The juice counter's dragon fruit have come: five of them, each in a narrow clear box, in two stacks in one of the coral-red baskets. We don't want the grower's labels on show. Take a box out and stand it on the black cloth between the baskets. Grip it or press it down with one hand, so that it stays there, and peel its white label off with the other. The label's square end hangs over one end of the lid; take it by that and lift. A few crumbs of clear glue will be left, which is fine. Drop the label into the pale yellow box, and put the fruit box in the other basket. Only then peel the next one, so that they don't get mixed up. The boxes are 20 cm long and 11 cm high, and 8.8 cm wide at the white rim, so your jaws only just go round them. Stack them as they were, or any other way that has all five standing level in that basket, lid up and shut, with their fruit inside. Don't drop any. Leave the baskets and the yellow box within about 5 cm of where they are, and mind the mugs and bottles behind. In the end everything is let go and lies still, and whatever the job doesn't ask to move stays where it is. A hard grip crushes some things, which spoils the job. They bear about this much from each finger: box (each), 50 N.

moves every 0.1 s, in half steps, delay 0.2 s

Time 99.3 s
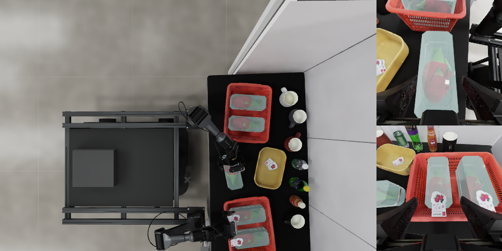C589 R559961122569572508511501401098 L555974194507583444402495481099

L518514480500498494500
L516510482500500494500
L516508484500500494500
L516506484498500492500
L518504484498500492500
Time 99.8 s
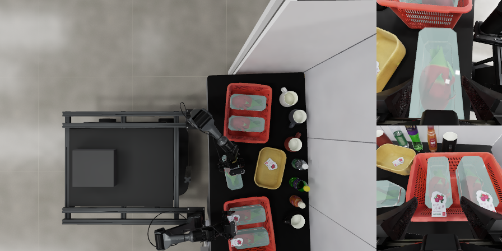C589 R559961122569572508511501401098 L555979191507584446402496481099

L516504484498500492500
L514502486498498494500
L514496488498498494500
L514492492498500494500
L514492494498500494500
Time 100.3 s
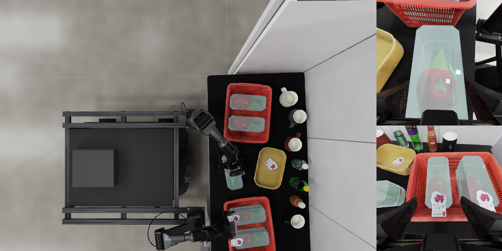C589 R559961122569572508511501401098 L556982189507584446402496481099

L514492494498500494500
L514492494498500494500
L512492494498500494500
L510492496
L506496498
hold
